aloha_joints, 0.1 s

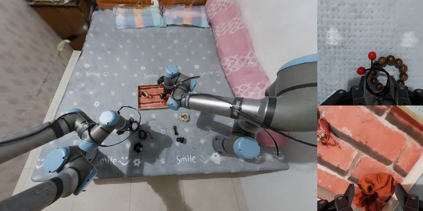R joints -33 -113 -104 -54 91 22, 424 -108 56, -1 -1 -100, 56 -83 0, 74. L joints -130 -82 -140 -49 89 -88, 165 205 64, 0 0 -100, 74 -67 0, 45. Camera 72 -3 766, 35 -4 -94, -5 -100 2
[-2.262, -1.434, -2.441, -0.859, 1.550, -1.533, 0.51, -0.579, -1.981, -1.807, -0.948, 1.596, 0.391, 0.85]

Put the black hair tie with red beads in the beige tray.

[-2.260, -1.395, -2.416, -0.923, 1.550, -1.531, 0.05, -0.577, -1.960, -1.792, -0.980, 1.592, 0.392, 0.50]
